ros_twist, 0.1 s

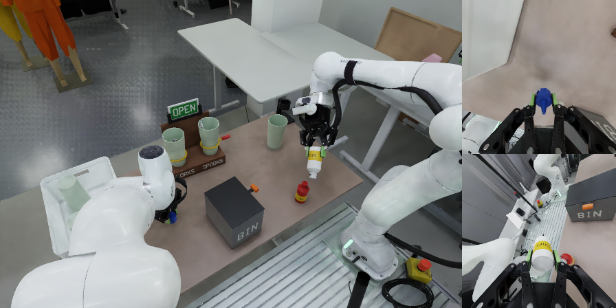R 243 -295 262, -61 54 -58, 78 31 -54, 47. L 409 216 70, 1 -1 -100, 49 -87 2, 35. Camera -182 337 982, 59 -38 -72, -54 -84 1

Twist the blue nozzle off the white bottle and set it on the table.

right_twist: {linear: {x: -0.023, y: -0.026, z: -0.013}, angular: {x: 0.00, y: -0.22, z: 0.09}}
right_gripper: {position: 0.006}
left_twist: {linear: {x: 0.001, y: 0.003, z: -0.051}, angular: {x: 0.02, y: 0.02, z: 0.01}}
left_gripper: {position: 0.000}
